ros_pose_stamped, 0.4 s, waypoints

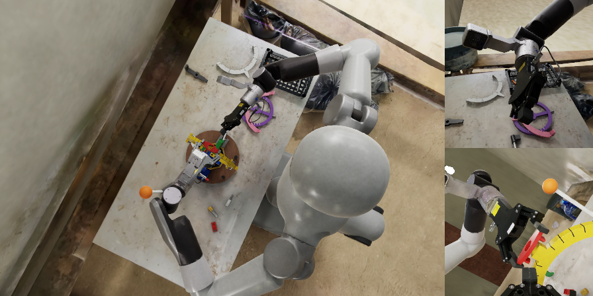R 342 -62 338, 24 97 3, 52 -10 -85, 0. L 360 15 339, -12 -85 -51, -99 14 -1, 63. Camera 256 127 1434, 6 -12 -99, -91 -42 0
right_pose: {position: {x: 0.3419, y: -0.0617, z: 0.3379}, orientation: {x: -0.687, y: -0.109, z: -0.281, w: 0.661}}
right_gripper: {position: 0.0000}
left_pose: {position: {x: 0.3597, y: 0.0152, z: 0.3390}, orientation: {x: 0.567, y: -0.660, z: 0.326, w: 0.370}}
left_gripper: {position: 0.0633}

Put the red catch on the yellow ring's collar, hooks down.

right_pose: {position: {x: 0.3418, y: -0.0617, z: 0.3380}, orientation: {x: -0.687, y: -0.109, z: -0.281, w: 0.661}}
left_pose: {position: {x: 0.3589, y: 0.0145, z: 0.3363}, orientation: {x: 0.567, y: -0.659, z: 0.326, w: 0.370}}
left_gripper: {position: 0.0229}
